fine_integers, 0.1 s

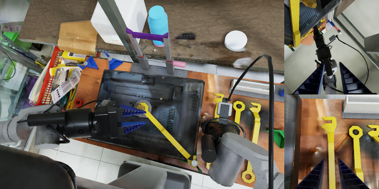R 293 -298 59, 50 -1 -87, 1 -100 1, 33. L 239 -46 269, 30 -90 -31, 75 2 66, 37. Camera 179 -173 854, 22 23 -95, 18 -96 -20
29308,-29752,5946,30226,137,8117,3297,23912,-4576,26947,16045,10115,-3290,3705

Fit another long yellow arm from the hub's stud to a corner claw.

30179,-29834,4558,30237,119,8107,3376,23923,-4571,26963,16050,10097,-3285,3770
